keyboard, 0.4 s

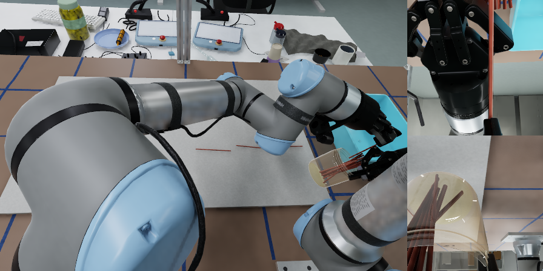R 437 542 311, -86 50 -5, 6 0 -100, 4. L 476 411 353, 90 43 -6, 6 0 100, 2. Camera 711, 6 79 62, 100 -7 0

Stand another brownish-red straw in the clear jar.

R> x4 L> a26 f45 s6 l4 x2
